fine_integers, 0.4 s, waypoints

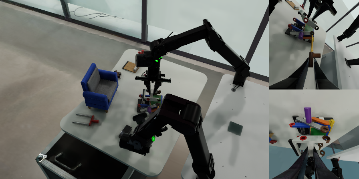R 360 32 115, -14 33 -93, -92 -38 0, 14. L 269 175 87, 5 -92 -40, -75 -30 59, 14. Camera 58 757 1024, 32 -58 -75, -88 -48 0
35961,3184,11497,-24184,16163,4511,1375,26896,17483,8704,18681,-7992,5932,1374

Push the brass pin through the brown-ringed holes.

36289,2687,11043,-24243,16190,4340,0,26900,17488,8704,18703,-7978,5931,0
